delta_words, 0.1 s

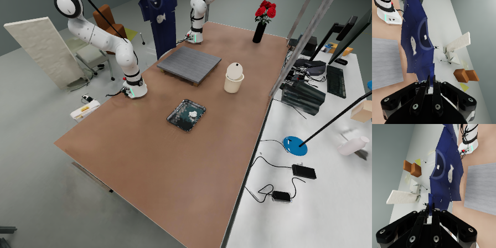R -300 295 1302, -35 75 55, 78 57 -27, 11. L -95 302 1616, -66 74 13, -53 -58 62, 12. Camera 862, -1 81 59, 100 2 0

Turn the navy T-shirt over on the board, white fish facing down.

R left 9 up 1 away 5 tipaway 1 close 11 L right 6 up 8 away 8 tipleft 1 close 11
